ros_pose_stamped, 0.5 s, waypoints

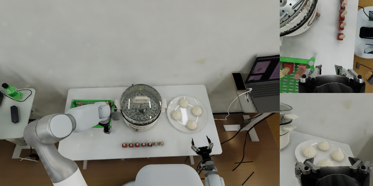R 389 -383 174, 95 -2 -32, 7 -96 25, 90. L 445 214 199, -2 0 -100, -100 -5 2, 38. Camera 76 37 1348, 49 -3 -87, -3 -100 1
right_pose: {position: {x: 0.3892, y: -0.3828, z: 0.1742}, orientation: {x: 0.807, y: 0.103, z: 0.575, w: 0.083}}
right_gripper: {position: 0.0904}
left_pose: {position: {x: 0.4451, y: 0.2140, z: 0.1985}, orientation: {x: 0.725, y: -0.689, z: -0.006, w: 0.006}}
left_gripper: {position: 0.0379}

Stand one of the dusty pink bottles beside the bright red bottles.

left_pose: {position: {x: 0.5752, y: 0.3760, z: 0.2311}, orientation: {x: 0.754, y: -0.657, z: 0.001, w: 0.000}}
left_gripper: {position: 0.0392}
